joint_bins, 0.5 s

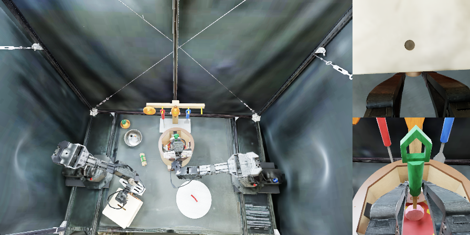R joints 5 19 5 -71 80 114, 158 -16 218, 93 11 -35, 11 -99 -2, 18. L joints -11 -2 42 -21 55 119, -110 222 56, -28 14 -95, 47 88 -1, 23. Camera -204 -17 1252, 44 0 -90, 3 -100 1

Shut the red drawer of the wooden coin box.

128 129 127 128 128 129 0 122 127 128 127 127 124 0
